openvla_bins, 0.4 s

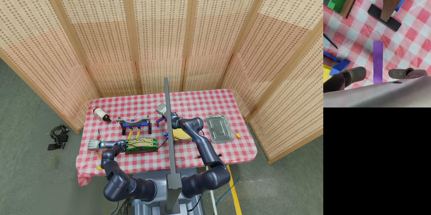R 0 65 1337, -11 62 77, -57 -68 46, 36, tips -11 90 121, -27 120 149, -30 76 98, -43 78 82, -58 81 72. L -517 281 1350, -14 1 99, -99 -6 -14, 19, tips -3 93 114, 16 109 145, 17 78 90, 32 83 76, 51 85 69. Camera 1282, -2 -56 -83

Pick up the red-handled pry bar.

128 128 128 128 128 128 107 128 128 128 128 128 128 128 128 128 128 128 128 128 128 128 138 126 125 131 136 110 0 128 128 128 128 128 128 128 128 128 128 128 128 128 128 128
